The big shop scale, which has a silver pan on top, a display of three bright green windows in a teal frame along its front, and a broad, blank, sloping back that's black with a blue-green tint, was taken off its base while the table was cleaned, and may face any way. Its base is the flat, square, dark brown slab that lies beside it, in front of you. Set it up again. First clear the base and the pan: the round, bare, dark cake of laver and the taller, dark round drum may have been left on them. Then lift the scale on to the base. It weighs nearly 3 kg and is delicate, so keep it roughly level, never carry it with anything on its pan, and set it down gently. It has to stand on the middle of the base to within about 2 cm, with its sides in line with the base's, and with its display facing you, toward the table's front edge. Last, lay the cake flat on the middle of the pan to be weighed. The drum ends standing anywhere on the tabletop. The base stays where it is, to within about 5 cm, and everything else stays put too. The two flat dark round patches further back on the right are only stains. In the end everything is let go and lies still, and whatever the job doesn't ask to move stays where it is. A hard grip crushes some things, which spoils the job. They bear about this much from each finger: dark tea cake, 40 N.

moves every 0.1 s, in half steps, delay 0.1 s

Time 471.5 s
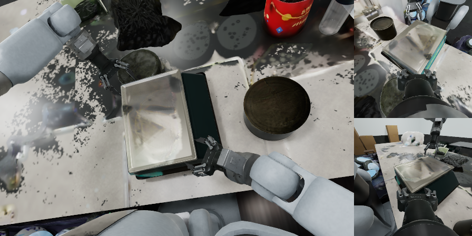C567 R467675286428562532542501591077e587597208 L412675347535586464429500430077e364574294

R497480522508502503490 L530502476495506495490
R495474523510502503490 L534500475495506493490
R490468529511502506490 L540500473495506493490
R487462533513502506490 L549498471493506491490
R487454533513502506490 L549490471493506491490
R485446532515502506490 L550484473494506489490
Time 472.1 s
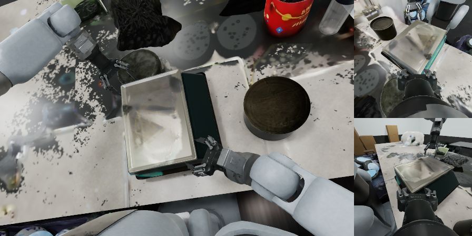C567 R467675286428562532542501591076e587597208 L412675347535586464429500430077e364574294

R485440532513502506490 L548476473492506489490
R485436532513500506490 L546470472492506487490
R493438537514492504490 L543468466494500487490
R500444538514486504490 L540470459492494485490
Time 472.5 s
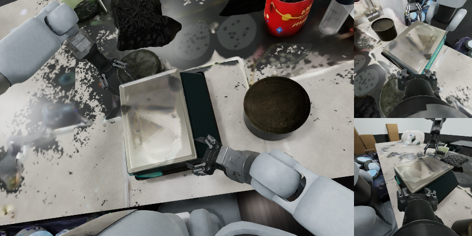C567 R468672287429563531540501591076e587597208 L412673346537585463430499428077e362574293

R504454539512482504490 L540478449492490485490
R506462539512480502490 L540484445492488485490
R506462543512476502490 L539480441492486485490
R506462545512474504490 L537478439492484483490
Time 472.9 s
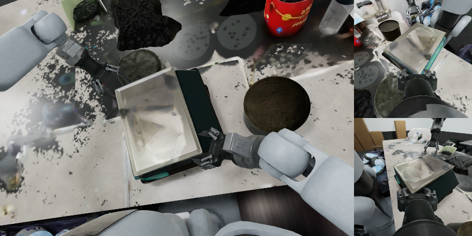C567 R472670289428566522530501595075e588595213 L409671342544583467439500421076e354570289

R505462549512470504490 L538478433493482481490
R505464549510468501490 L541476429493480481490
R503464549510468501490 L545472426493478481490
R499462548510466503490 L547470426493478479490
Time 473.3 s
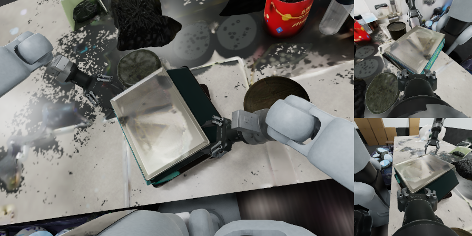C567 R477670295427568507510501599075e591589228 L405671334554580474457500410076e340567279

R491464549507466505490 L551468425495478479490
R483466546507464505490 L556466423495478479490
R484468542508464503490 L560462424497478477490
R482468538508464503490 L565460425499480476490e444516415
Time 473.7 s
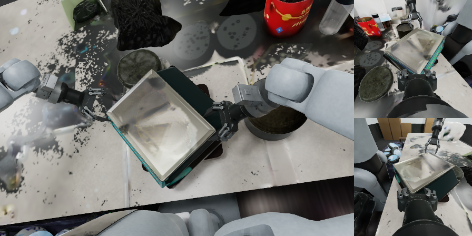C567 R481670302430571491487500599075e588575251 L402671325562577487480500402076e326565264

R478464543507464505490 L567458427499480476490e446522409
R473462547507466505490 L569454431501480476490
R467462546507466505490 L570452433503478478490
R459464543505466507490 L570452433505478479490
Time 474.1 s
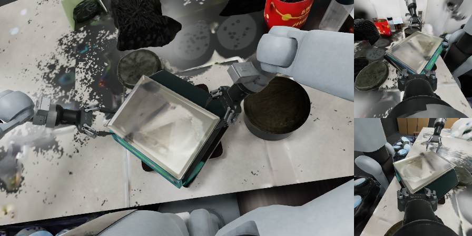C567 R486670311440576475461500592075e578565272 L403672312570572504506499400075e314570242

R456468538505466509490 L572452434505480477490
R450468535505466509490 L574450438507480477490
R447468533505468509490 L575448442509482479490
R441470530505470511490 L576446446509482481490
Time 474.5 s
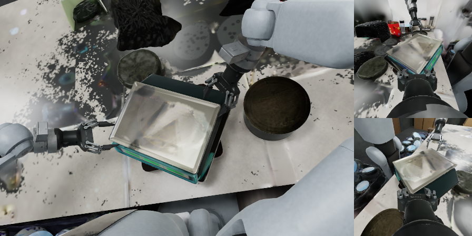C567 R486670320451579464441500581074e567561286 L406672302571567521529499404075e308576221

R440472526502472512490 L578446451509484481490
R436474521502472512490 L578446453511486479490
R433474517502474512490 L577446459513486480490
R432476512502474512490 L576444461511488481490
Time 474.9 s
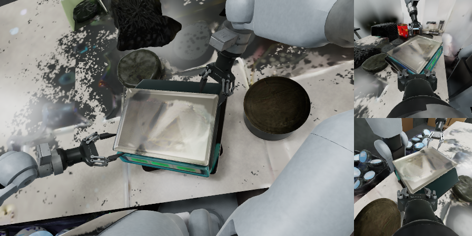C567 R486670327460581457427500568074e557561296 L410672295568563536547500412074e308581204

R432476508500476512490 L578440465511490481490
R432478506500478512490 L577440471513490482490
R431478504500478512490 L576438475514490484490
R431480500500480512490e468514524 L576436479515492482490
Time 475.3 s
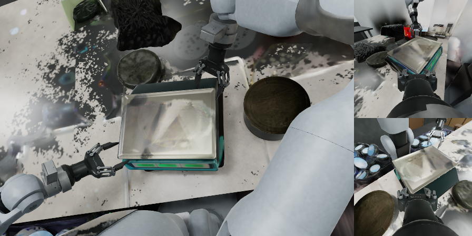C567 R484670331468583454418500558074e549561301 L413672289564561546558499419074e310584195

R432480498500482514490e473516520 L573434484515494482490e499488508
R434482496500482514490 L573432486515494482490e495486518
R434486494498484514490 L570432492517496482490
R434490493498486514490 L567436496516498484490
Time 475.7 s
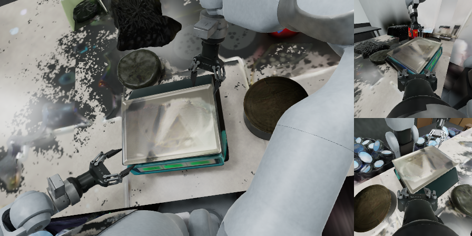C567 R482670335475584452412500547074e544564305 L417673284559559555568500427074e310582194

R438496485498490514490 L563442501514502484490
R440498479498494512490 L560446503514506484490
R441496475496496514490 L554450506514508486490
R437492475496498516490 L547452509512508488490
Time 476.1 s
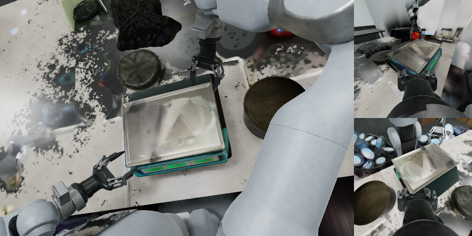C567 R482672337478585453410500543074e541565307 L419673283558556559571500430074e309582198

R435492474494498515490 L547454509512508488490
R433494472494498515490 L547456509510508487490
R433494472494498515490 L545458509510508489490
R431492472494498515490e497514504 L543462508507508491490
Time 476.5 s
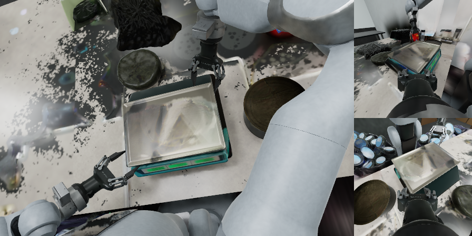C567 R482673337478585453409501542073e541565307 L420673283559554560571501430073e309582199

R438494471494498513490e497514504 L538470505505506493490
R500500500500500500490 L500500500500500500484
R500500500500500500484 L500500500500500500492
R500500498500500500492 L509496505500500498484
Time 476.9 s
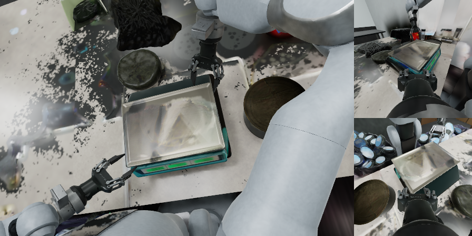C567 R482673338479586453410501543069e541566307 L418675281559555559571500430062e310581194

R495502495500498502484 L503494505502500500484
R493502493498498502484 L510486512502500498484
R483496491498500502484 L516476514502500498484
R480496487497500504484 L514472516504500499484
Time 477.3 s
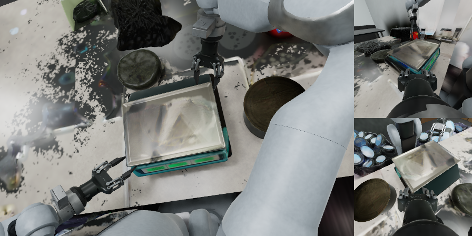C567 R484673339479587454410501543059e541566307 L418675280559556558571499430048e310581192

R470494486497498504484 L513468520506500499484
R468494483497496506484 L512470516508502499484
R458490482497496506492 L523454526510502497484
R450484481497498508484 L530442533512500498484
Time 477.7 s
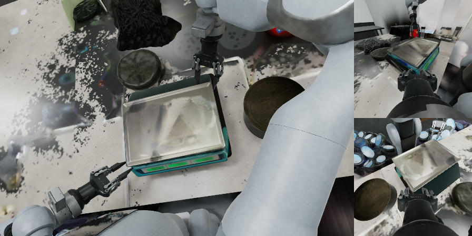C567 R484673340481587455410502543055e541565307 L416675278558558557571497430031e312581187

R444482480495496507484 L530440531515502496484
R450482481495496509484 L535434535517504492486
R456486484497498510484 L544426545517504494488
R462490486497498510484 L549424550519506495489e483506550
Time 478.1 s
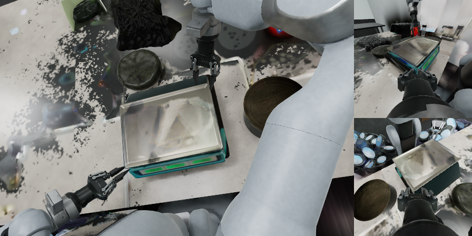C567 R482672339482587454410504543049e539565308 L414676275556561556573495432013e314581181

R466492487497498510484 L554422556521506495492e476508567
R490502488500498502484 L543434535517506492493
R501504494500500500484 L541436526517506492500e492506527
R501502496498498500484 L530454514511506494500e493504519
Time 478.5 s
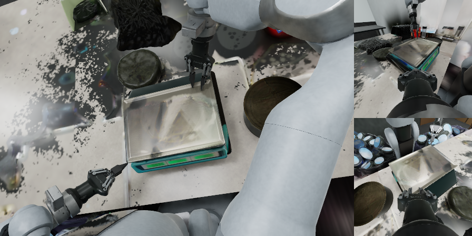C567 R476671338478586454410500543027e538565308 L417671280557557559572499431000e312581185

R502500498498498500485 L510488499e497506510
R500502498500500500488 Le497510508
R500502498500500500491 Le497510508
R500500498500500500493 Le497510508
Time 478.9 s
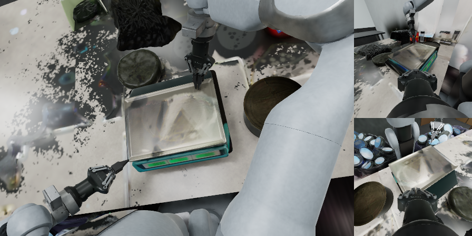C567 R477671338479586453409500542005e538565308 L419667281559555559571500430000e312580186

Le497510508
Le497510508
Le499510506
R499484506 L479500503
R499470510 L459500504
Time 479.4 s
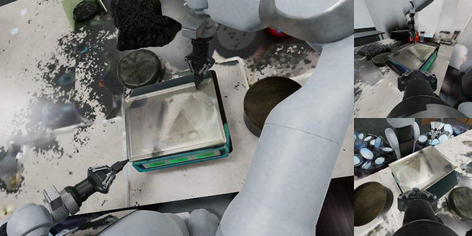C567 R477670337479585453409501542000e538565308 L419667280560555559571499429000e312580185

R492460527502504500500 L433502515
R486460538502508500500 L427502518
R487468536504506503500 L435502517e517484468
R480484542504512503514 L439506530501498504514e500488498
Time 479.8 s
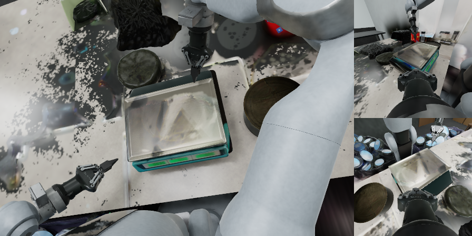C567 R475664342477585454411500545000e537563308 L408666282560554559570499429000e317580174

R471494548504520501514e475496508 L442508540499502506514
R468498552504524501511e472498510 L437510547499502508511
R485500532502514500500 L457504532501500506500
R485500534504516501519 L470508540499502508519
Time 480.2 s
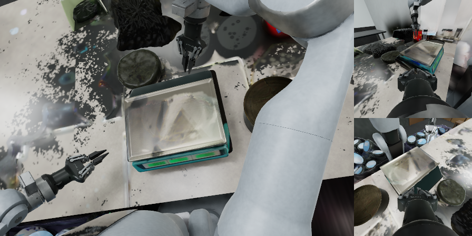C567 R470662350470586459417498556013e533562310 L398668289559557558570501428013e316579176

R474504541504522503519 L474510555497506510518
R474504539504520503513 L471506560501506510512
R476504541504524501520 L473510561498506512520
R469502546504528503517 L476512567496506512518
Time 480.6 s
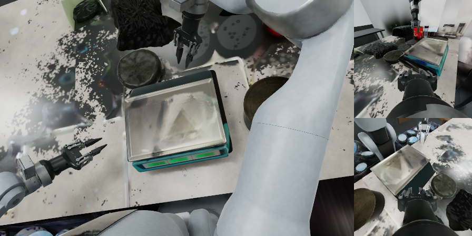C567 R465662358463587466426495567034e531563310 L393669299557561554566504425033e312581186

R476502537504522503511 L482506558499506510512
R478504537504522503519 L480510556498506512519
R471502544506528503517e488494502 L480512566498508514517
R477504535504520501512e486492502 L482506558501506510511
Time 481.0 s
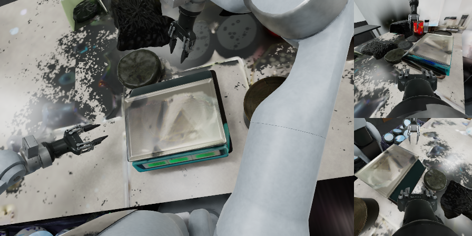C567 R459662367456587477441491580057e530564311 L391672310555567549562507421057e309581201

R479502531504518501520 L478508555498504512520
R471502544506526503517 L479512564496506514517
R479504535504522503511 L483504560498506512512
R475508531502520502521 L478508557498506512522e504512555
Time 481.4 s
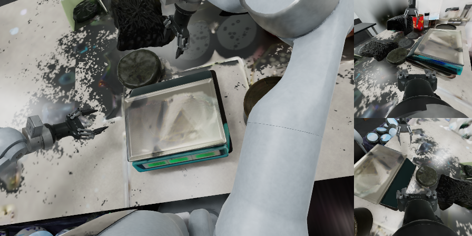C567 R455662374452587486454488588078e529563311 L388673321552572546557510418078e308581214

R468514538502524502519 L478512566496508514519e507516566
R469512536504522501513 L478508566498506512513
R469518534504520501506 L476508567498506514506
R467524534504520503500 L474514569496506516500
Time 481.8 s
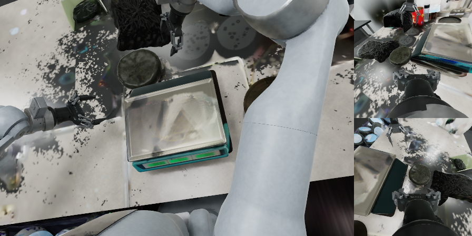C567 R449664383449586498470485594099e526565312 L385676333548578540550513415099e309583229

R465530533502520502500 L477508577498508514500
R479520519502512502500 L479506549499502510500
R480526513502506500500 L481510550499502510500
R478540513500506500500 L483516560498506512500
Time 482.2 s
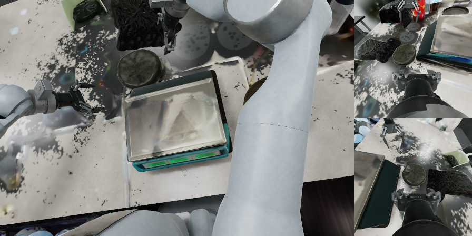C567 R443669388448585505481483597101e523568314 L382678345543583536545515412101e313582242

R470552512500506500500 L481516576498508512500
R481534507 L479510549499502508500
R483534504 L481518548499502508500
R481544507 L486530557497504510500
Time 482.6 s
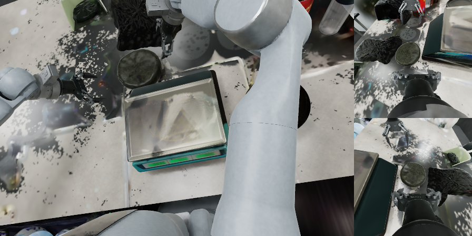C567 R439677390449586507484483597101e518574315 L380680356539586533540517410101e318582254

R478558501 L490536567498504512500
R486538502 L485524544499502508500e527518538
R490532503 L489528535e524524530
R489532505 L494530540500500502500
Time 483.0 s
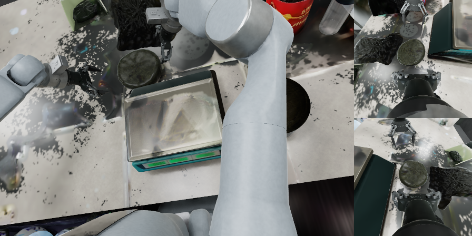C567 R436685390449586507485483597101e514580316 L380686366535589530535517408101e325585265

R486538498 L499532536
R490530501 L496526530
R494520501 L491520519
R496518501 L496516516
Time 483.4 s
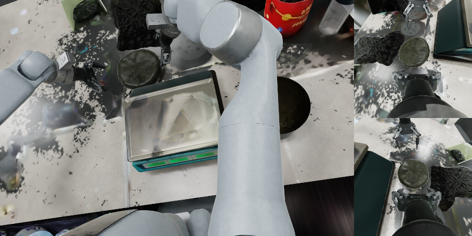C567 R434691390449585507485483597101e511584316 L381691372535589530535517408101e330588270

R496516501 L498514514
R496516499 L501514510
R498512500 L499510510
R498512500 L499510510
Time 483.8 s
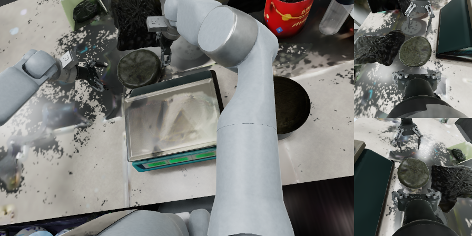C567 R433694390448585507485483597101e510586316 L381694375535589530535517408101e333590273

R498512502 L499510508
R496512501 L499510508
R498510500 L499508508
R498506500 L499504504
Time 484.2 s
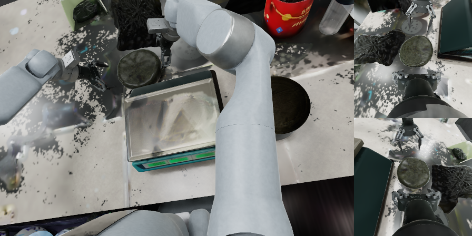C567 R433696390448585507485483597101e509588316 L381696376535589530535517408101e334591274

hold
hold
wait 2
R500518498 L500516502
R500532500 L502530502
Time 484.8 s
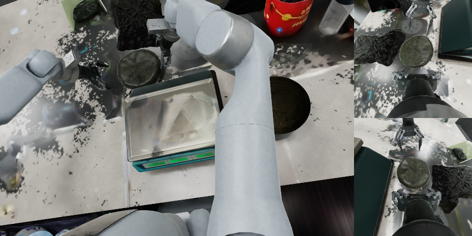C567 R432696391448585507485483597101e508589316 L381697377535589530535517408101e335592275

R496548497 L508546501
R494552497 L510550503
R486542496 L513542506
R482530497 L515528508
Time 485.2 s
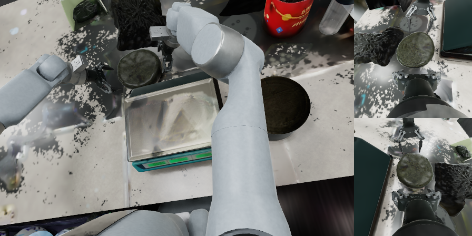C567 R431705390448585507484483597101e504595316 L383706377535589530535517408101e338596277

R480512499 L515512510
R486504498 L511504508
R490498501 L507500507
R490498499 L509498505
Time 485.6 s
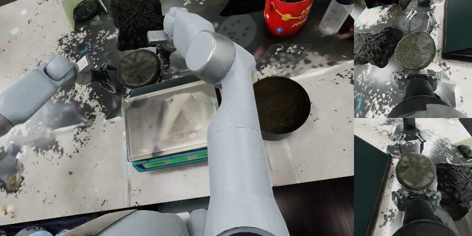C567 R428708390449586507484483597101e501598315 L386708378535589530535517408101e340598279

R486498496500500502500 L516498502
R481498491497500504500 L520496503
R476496486497498506500 L528492502503504496500
R470494484497496506500 L536490503503506494500e502510500
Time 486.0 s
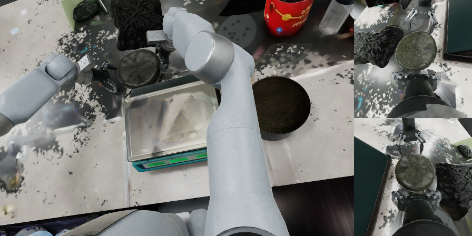C567 R427708390449585507485483597102e501598315 L386708379534589530536518408101e341598279

R460492480497496508500 L546486503501506492500
R453490477497496508500 L554484502501506490500
R449478476497494508500 L556474504501506492500
R445466474497494510500 L558464502501508492500
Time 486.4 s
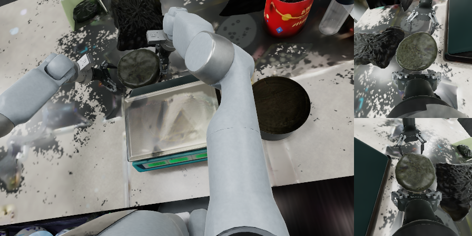C567 R427708390448585507485483597103e501598315 L387707380534589531536518409102e341599279

R447448478499494510500 L558446502501510492500
R451436479499494510500 L558434502501510490500
R451420479497494508500 L558420504501510490500
R451408479497494508500 L558410504501510492500
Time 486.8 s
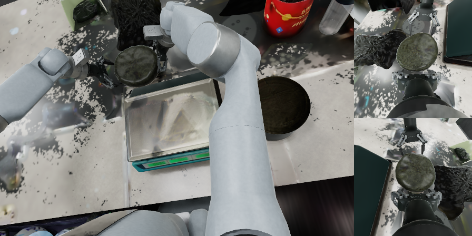C567 R427702390448585507485483597103e503594316 L386701381534589531536518409102e340596278

R455396473499496510500 L561398497503512492500e485472492
R461392464497496510500 L565394487503512492500e480472487
R471394447497496508500 L575398470501512492500
R481398437499496508500 L579402459503512492500
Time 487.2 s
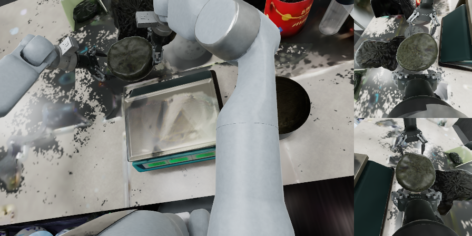C567 R428683389449585508487483598103e511578316 L387683381535589530535518408102e335589275

R487404425497496510500 L583408445503512492500
R495412422497496508500 L579414441501512494500
R528428431 L549430438500508500500
R542436435 L535442436
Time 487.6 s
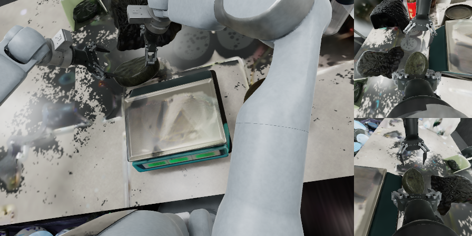C567 R428665376445583506486483598102e524564312 L400665371539587529530517406102e330582271

R540452435500502500500 L541456437
R539466437 L541466439
R532476444 L531478450502504500500
R534484446 L532484448
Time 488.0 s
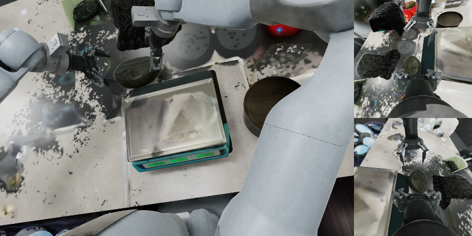C567 R435657366445583508488483598102e537555306 L406658360539587528530517406102e326579265

R539488441502502500500e562494463 L535488442e488478482
R534492444e557498466 L534492446500504500500e492472487
R531492442 L530498446
R535494440500500500500 L531502442
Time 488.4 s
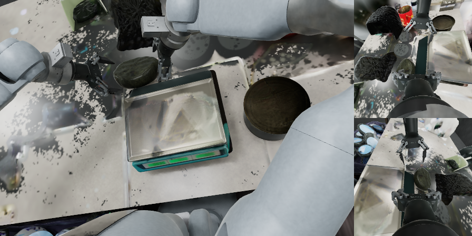C567 R444655354445583509489482598102e549553298 L414655349540587529528518406102e323574262

R536498447 L530502446
R532498444500502500500 L528502445500504502500
R537498441 L531502442
R535498442 L530502446
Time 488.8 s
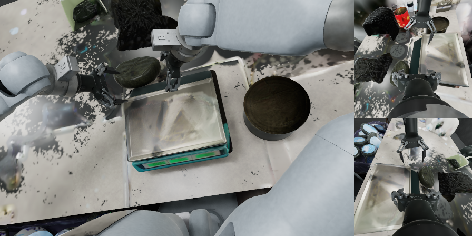C567 R451655343446583510490482598102e559553291 L420655338540587528528518406102e323567260

R534498444498502500500 L530504444500504502500
R537498441 L533502442
R532498446 L530502446
R530498446500502500500 L530502446500504500500
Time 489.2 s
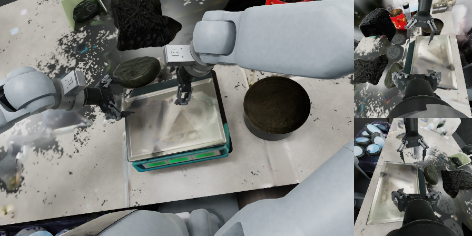C567 R458655333446584510491483598102e567553283 L425655329540587528527518405102e324561259

R535498440 L533502442
R525498453 L525502453500504502500e516464504
R523500455 L524504457e517466507
R530502450500502500500 L527506453
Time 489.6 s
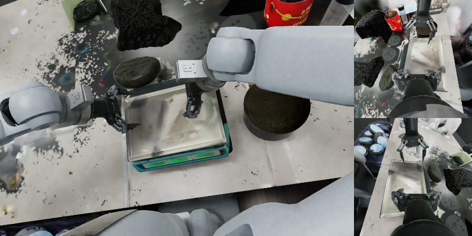C567 R465656323446584510492483598102e576557272 L432655318541587527526518405102e326556260

R526512449 L528518449
R518522458 L524528459500504500500
R512528473 L516532474e524476518
R504528484500502502500 L509534483e528466518
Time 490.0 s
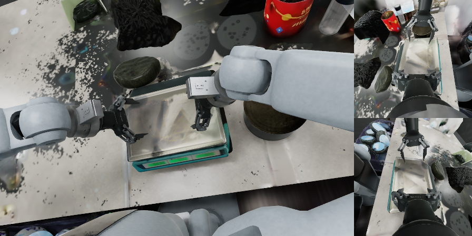C567 R470659315447584511493483598102e581562264 L437659311541587527525518405102e328556262

R499526492 L497528495
R499524492 L499524496
R503516496 L496518497e521472509
R508512499498502498500e495488505 L490514499500500502500e527458506
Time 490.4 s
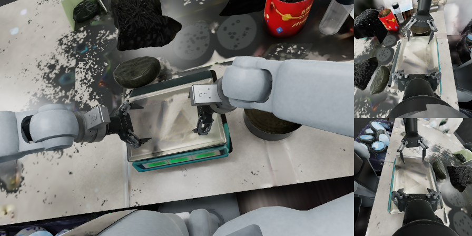C567 R470664313446583511493483598102e582563264 L438664309541587527524518405102e332552265

R513508506499504496500e495486503 L478510501499498506500
R516504512 L476508501499498506500
R518504513503502496500 L478506499499498506500e519464497
R517502510 L482504499e527456498
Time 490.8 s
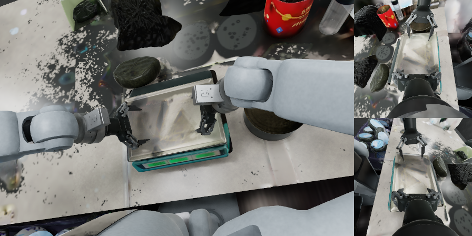C567 R473666314448585511494483598102e581562264 L435666309539588526525518405102e335546266

R511500506 L484504500
R507500505 L488504496
R507498505e498492498 L491502495e517472496
R512498504e501492494 L488500496e521466495
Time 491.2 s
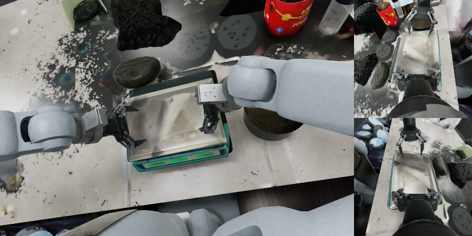C567 R475667315449585512494483598102e582562263 L432667309537589526525518405102e337542265

R514498504 L484500496
R510498503 L489500494
R506496503 L495500495
R502498502 Le508490501
